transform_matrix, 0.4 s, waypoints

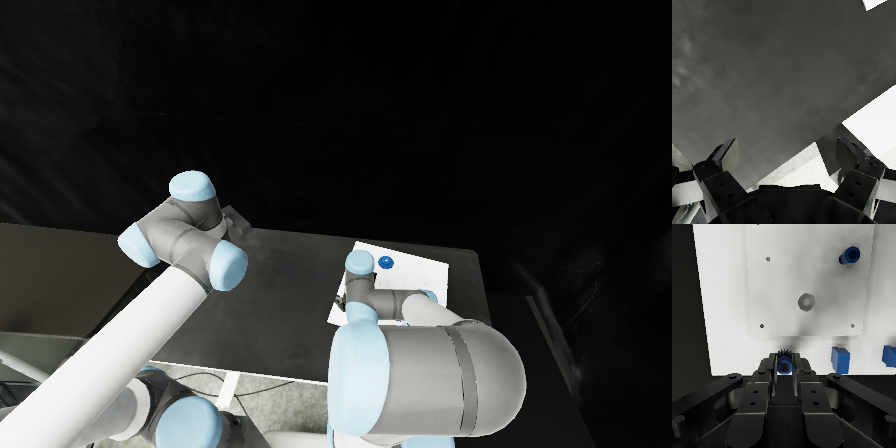R 358 -108 49, -1 0 -100, -27 -96 1, 13. L 336 247 307, 3 0 -100, -68 -74 -2, 85. Camera -127 -43 964, 70 1 -71, 3 -100 3
right matrix: 0.963 -0.268 -0.005 0.358 -0.268 -0.963 -0.004 -0.108 -0.004 0.005 -1.000 0.049; gripper: 0.013
left matrix: 0.736 -0.676 0.026 0.336 -0.676 -0.737 0.003 0.247 0.017 -0.020 -1.000 0.307; gripper: 0.085

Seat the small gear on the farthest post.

right matrix: 0.963 -0.268 -0.001 0.360 -0.268 -0.963 -0.004 -0.108 0.000 0.004 -1.000 0.078; gripper: 0.000
left matrix: 0.736 -0.676 0.026 0.335 -0.676 -0.736 0.003 0.247 0.017 -0.020 -1.000 0.307
